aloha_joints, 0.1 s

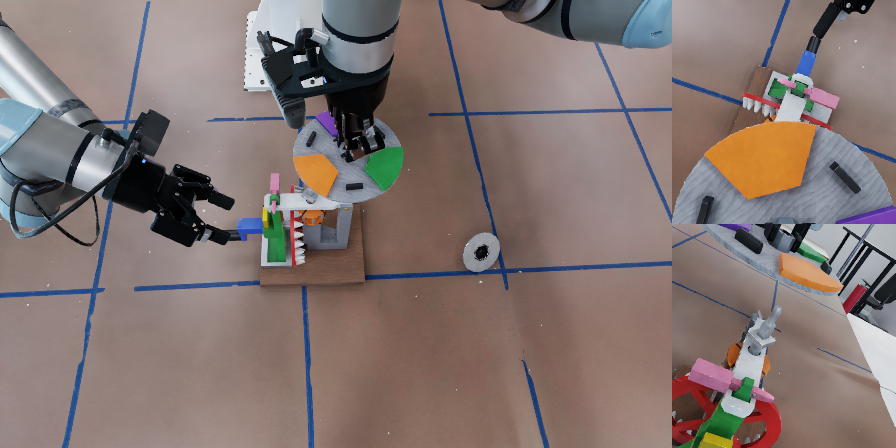R joints 46 -58 73 1 121 -13, 566 -120 203, 23 83 -51, 89 3 45, 86. L joints -44 -149 -98 -60 -119 15, 505 61 301, 0 1 -100, -95 -32 0, 25. Camera 863 -5 804, -43 7 -90, 7 100 4
[-0.770, -2.600, -1.704, -1.043, -2.079, 0.257, 0.28, 0.806, -1.016, 1.277, 0.015, 2.107, -0.225, 0.98]

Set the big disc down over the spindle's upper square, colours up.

[-0.743, -2.713, -1.517, -1.132, -2.062, 0.436, 0.00, 0.806, -1.016, 1.277, 0.015, 2.107, -0.225, 0.99]
